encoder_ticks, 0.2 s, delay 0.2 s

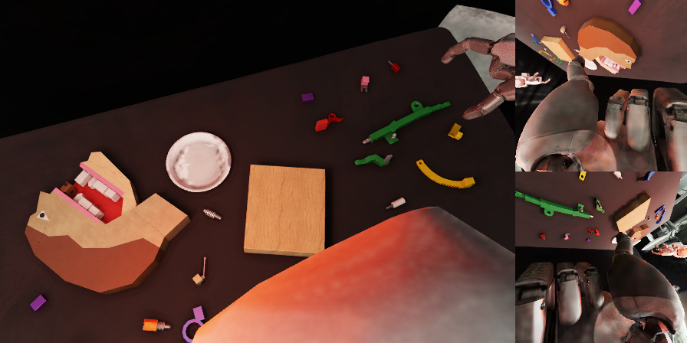R joints 100 -90 -23 94 -84 5 15, 416 -415 203, 10 41 -91, -97 24 0, 94, tips -68 -39 197, -71 -153 197, -28 -77 96, -8 -81 89, 9 -88 81. L joints 83 -100 -3 100 -85 9 14, 395 425 201, 12 -40 -91, 96 27 1, 98, tips -67 38 195, -71 155 195, -29 79 95, -10 81 92, 9 87 82. Camera 186 62 801, 34 -14 -93, -37 -93 0
3180,1025,1788,3117,1091,2106,2214,94,-68,-39,197,-71,-153,197,-28,-77,96,-8,-81,89,9,-88,81,2997,906,2018,3181,1085,2151,2203,98,-67,38,195,-71,155,195,-29,79,95,-10,81,92,9,87,82

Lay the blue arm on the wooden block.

3180,1025,1788,3117,1090,2106,2214,94,-68,-39,197,-71,-153,197,-28,-77,96,-8,-81,89,9,-88,81,2948,872,1961,3243,1012,2052,2226,57,-62,53,197,-63,139,198,-29,79,95,-10,81,92,9,87,82
